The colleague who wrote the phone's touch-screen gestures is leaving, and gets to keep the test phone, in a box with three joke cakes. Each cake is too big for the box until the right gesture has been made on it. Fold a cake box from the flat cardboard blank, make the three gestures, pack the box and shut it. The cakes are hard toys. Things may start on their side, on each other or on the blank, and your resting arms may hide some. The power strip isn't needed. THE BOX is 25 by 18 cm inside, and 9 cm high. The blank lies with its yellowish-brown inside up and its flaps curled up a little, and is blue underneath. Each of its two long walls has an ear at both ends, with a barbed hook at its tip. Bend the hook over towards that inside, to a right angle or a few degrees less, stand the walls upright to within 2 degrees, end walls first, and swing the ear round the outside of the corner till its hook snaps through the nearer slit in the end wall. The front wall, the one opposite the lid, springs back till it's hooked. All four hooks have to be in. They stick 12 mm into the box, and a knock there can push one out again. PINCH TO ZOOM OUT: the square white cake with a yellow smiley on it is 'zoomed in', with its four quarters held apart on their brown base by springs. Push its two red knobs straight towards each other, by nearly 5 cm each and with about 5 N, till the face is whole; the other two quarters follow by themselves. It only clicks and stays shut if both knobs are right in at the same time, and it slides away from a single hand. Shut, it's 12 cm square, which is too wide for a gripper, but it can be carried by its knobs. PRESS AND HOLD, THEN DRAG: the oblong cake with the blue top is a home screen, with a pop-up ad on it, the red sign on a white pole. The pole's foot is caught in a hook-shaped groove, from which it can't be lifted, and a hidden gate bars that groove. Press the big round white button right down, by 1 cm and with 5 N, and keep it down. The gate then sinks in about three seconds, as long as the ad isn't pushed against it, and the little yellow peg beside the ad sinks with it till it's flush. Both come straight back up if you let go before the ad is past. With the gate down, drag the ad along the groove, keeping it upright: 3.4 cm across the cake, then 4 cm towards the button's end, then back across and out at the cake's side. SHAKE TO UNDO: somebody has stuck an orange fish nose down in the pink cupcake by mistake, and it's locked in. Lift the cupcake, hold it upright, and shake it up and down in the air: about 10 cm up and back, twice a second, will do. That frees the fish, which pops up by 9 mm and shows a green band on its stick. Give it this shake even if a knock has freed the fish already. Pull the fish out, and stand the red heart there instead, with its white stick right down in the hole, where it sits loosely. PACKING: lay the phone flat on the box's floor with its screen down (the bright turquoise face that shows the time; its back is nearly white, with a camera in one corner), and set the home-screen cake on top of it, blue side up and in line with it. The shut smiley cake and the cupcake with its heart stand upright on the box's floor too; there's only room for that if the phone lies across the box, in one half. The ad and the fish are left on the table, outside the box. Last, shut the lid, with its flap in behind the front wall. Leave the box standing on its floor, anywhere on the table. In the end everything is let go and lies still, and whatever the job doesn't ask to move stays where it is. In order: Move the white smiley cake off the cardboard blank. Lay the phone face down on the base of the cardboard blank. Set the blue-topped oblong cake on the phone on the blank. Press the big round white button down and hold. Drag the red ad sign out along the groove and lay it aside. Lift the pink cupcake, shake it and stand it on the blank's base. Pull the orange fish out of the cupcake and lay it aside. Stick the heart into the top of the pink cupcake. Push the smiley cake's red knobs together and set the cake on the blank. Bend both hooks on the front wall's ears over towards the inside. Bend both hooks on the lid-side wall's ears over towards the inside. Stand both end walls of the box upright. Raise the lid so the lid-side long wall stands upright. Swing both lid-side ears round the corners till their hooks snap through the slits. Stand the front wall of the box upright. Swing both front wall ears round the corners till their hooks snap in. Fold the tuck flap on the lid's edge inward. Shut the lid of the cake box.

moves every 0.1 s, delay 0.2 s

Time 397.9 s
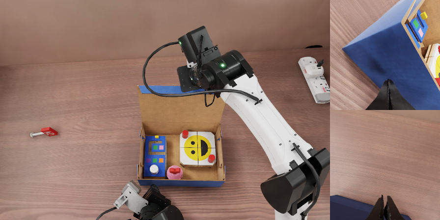C562 R513662360488582556597499522000 L484714296507559581555431546000

R495510447 L507496499500503498500
R496514448 L506497500500503498500
R496516450 L505498500
R497520451 L504499500
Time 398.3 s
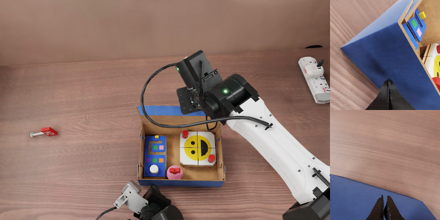C562 R512663343488582556597498523000 L484714296508559581555430546000

R497522453 L503499500
R497524455 L503498500
R497525456 L503498500
R498526458 L503499500
